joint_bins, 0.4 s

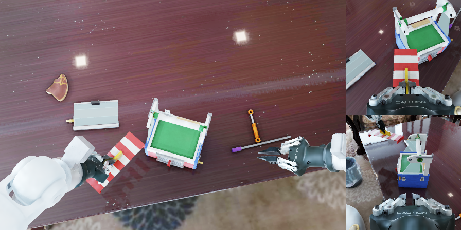R joints -8 2 -49 107 54 -3 -38, 399 -234 178, 33 69 -64, 90 -44 0, 12. L joints -30 -27 78 -111 -79 41 3, 463 143 157, 30 -40 -87, -79 -61 1, 6. Camera 183 38 1148, 35 -7 -93, -19 -98 0

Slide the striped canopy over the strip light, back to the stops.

128 128 128 128 128 128 128 32 99 103 151 147 166 111 194 0
